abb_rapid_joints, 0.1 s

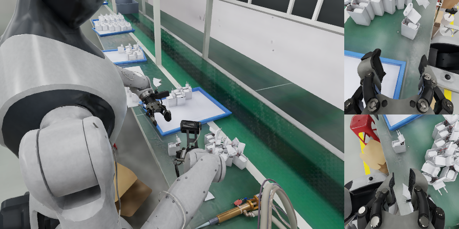R joints -79 -67 66 -114 -45 -35 62, 335 10 160, 18 81 -55, 94 -31 -15, 29. L joints 70 -28 -50 -71 83 -57 41, 347 310 92, 21 -86 -47, -96 -27 6, 70. Camera 52 -552 768, 30 76 -57, 93 -37 0
T_ROB_R: MoveAbsJ [-78.5,-67.0,66.2,-114.0,-44.8,-34.6,61.8], vmax, fine, tool0;
T_ROB_R: g_MoveTo 29.1;
T_ROB_L: MoveAbsJ [70.3,-27.5,-50.2,-71.3,83.5,-57.0,41.0], vmax, fine, tool0;
T_ROB_L: g_MoveTo 70.4;

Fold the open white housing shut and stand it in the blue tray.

T_ROB_R: MoveAbsJ [-66.4,-72.4,58.8,-102.4,-37.4,-39.3,68.4], vmax, fine, tool0;
T_ROB_R: g_MoveTo 6.3;
T_ROB_L: MoveAbsJ [42.4,-35.0,-21.7,-59.9,104.4,-57.2,64.0], vmax, fine, tool0;
T_ROB_L: g_MoveTo 71.6;
